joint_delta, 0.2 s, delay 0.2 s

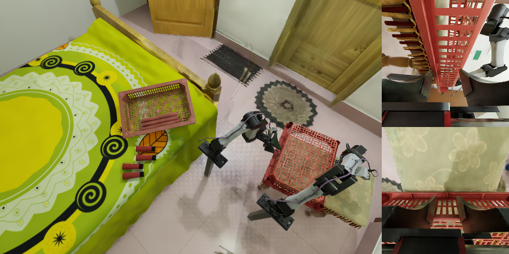R joints -10 120 97 -53 27 62, 429 -377 79, 13 -49 -86, -97 -25 -1, 55. L joints -20 139 46 85 55 -85, 329 -39 29, 25 -96 -8, 4 -7 100, 70. Camera -429 23 1220, 34 35 -87, 72 -70 0

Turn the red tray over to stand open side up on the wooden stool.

R503496485489497513501 L500504503506500494499
